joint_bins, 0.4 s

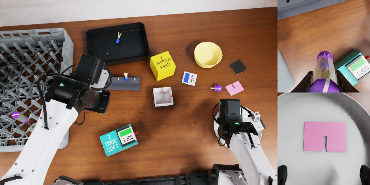R joints -9 63 25 -38 29 64, 168 -357 50, 13 -50 -86, -97 -26 0, 83. L joints -23 83 79 -71 -2 -3, 277 131 208, 25 -8 -96, -34 -94 -1, 26. Camera 21 11 915, 36 -2 -93, -8 -100 -1

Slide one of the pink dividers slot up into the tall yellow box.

127 128 128 128 127 128 229 128 128 128 128 128 128 0
